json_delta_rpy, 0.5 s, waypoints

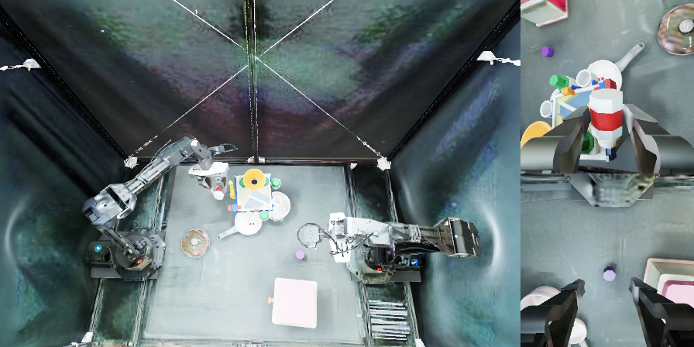R 11 -279 235, 0 0 -100, -100 0 0, 49. L 195 127 240, -41 -32 -86, 12 91 -40, 34. Camera -188 -37 1241, 41 1 -91, 1 -100 -1

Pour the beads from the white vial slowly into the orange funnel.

{"right": {"position": {"x": -0.1, "y": 0.0, "z": -0.1}, "grip": 0.85}, "left": {"position": {"x": 25.3, "y": 59.0, "z": -134.7}, "rotation": {"roll": 15.5, "pitch": -18.5, "yaw": -8.1}, "grip": 0.34}}
